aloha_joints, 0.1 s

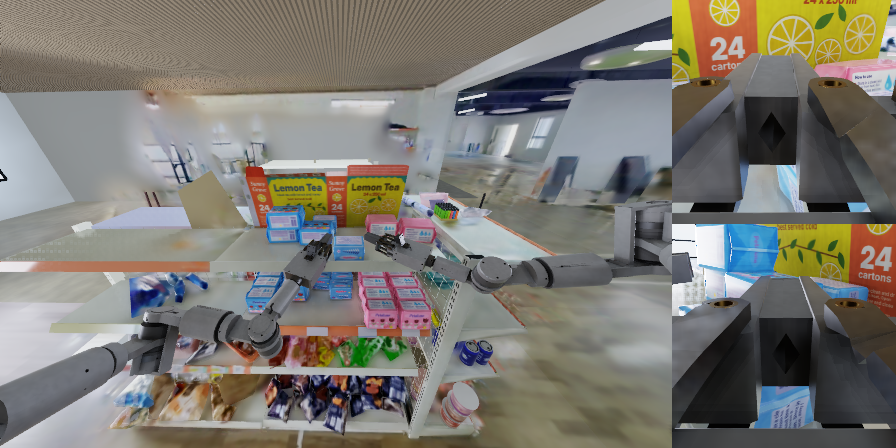R joints -18 38 2 -115 -42 34 118, 695 -110 449, 62 78 4, 78 -62 6, 0. L joints 35 77 -11 -101 43 77 -90, 688 41 449, 91 -39 14, -38 -92 -6, 0. Torso joints 151. Base. Camera 96 -1 792, 90 2 -43, 1 -100 -1
[0.613, 1.338, -0.188, -1.760, 0.753, 1.347, -1.563, 0.00, -0.318, 0.657, 0.042, -2.005, -0.735, 0.589, 2.063, 0.00, 0.151, 0.000, 0.000, 0.000]

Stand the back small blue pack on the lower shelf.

[0.621, 1.328, -0.174, -1.746, 0.799, 1.339, -1.588, 0.00, -0.367, 0.648, 0.070, -1.994, -0.845, 0.571, 2.109, 0.00, 0.151, 0.000, 0.000, 0.000]
